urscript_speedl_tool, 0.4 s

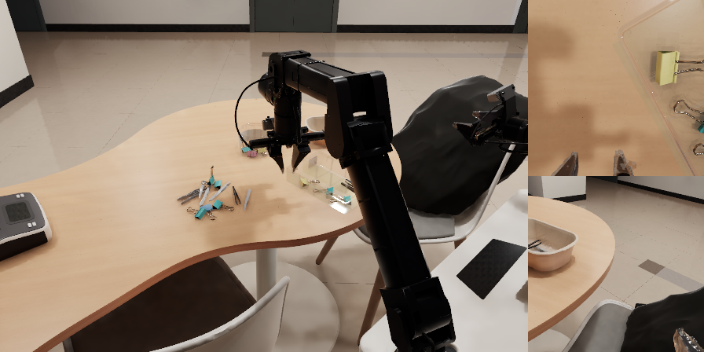R 525 433 952, -59 13 80, 80 -6 60, 88. L 55 483 798, 3 100 7, 98 -5 18, 21. Camera 565, 0 53 85, 100 0 0

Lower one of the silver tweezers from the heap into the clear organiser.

speedl(in_tool([0.000, 0.000, 0.000, 0.00, 0.00, 0.00]), a=5) # right
rq_move(0) # right
speedl(in_tool([0.002, -0.100, 0.015, 0.04, -0.02, 0.28]), a=5) # left
rq_move(190) # left
